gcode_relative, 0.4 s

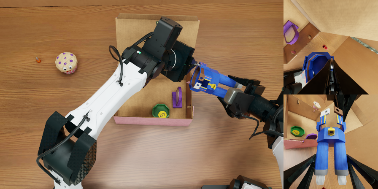R 306 -224 180, 69 59 -41, 68 -35 65, 65. L 374 -121 218, 24 -73 -65, 68 -35 65, 3. Camera 23 42 902, 35 -1 -94, -3 -100 0

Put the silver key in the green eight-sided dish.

T1 G91 G1 X-0.5 Y-0.1 Z-0.3 A0.0 B0.0 C0.0 S24.0
T2 G91 G1 X5.8 Y21.5 Z3.7 A0.0 B0.0 C-0.1 S0.0
